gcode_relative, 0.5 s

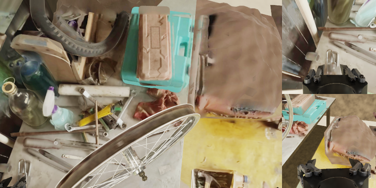R 297 -343 133, 77 19 -61, 26 -97 3, 90. L 253 391 46, 50 14 -85, 22 -97 -3, 44. Camera 211 -10 911, 40 5 -91, 12 -99 0

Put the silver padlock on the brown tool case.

T2 G91 G1 X0.3 Y0.4 Z-6.5 A0.0 B0.0 C0.0 S41.9
